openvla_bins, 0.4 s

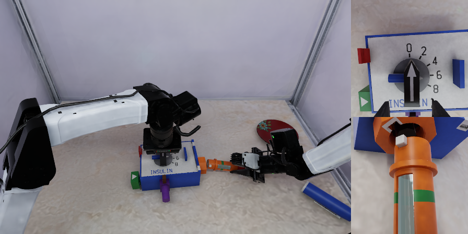R 196 167 770, -77 19 60, 8 -91 40, 32. L -40 99 699, -4 47 88, 100 -4 6, 43. Camera 665, 0 -77 -64

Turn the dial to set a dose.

128 128 128 127 128 128 0 129 134 138 128 128 128 117
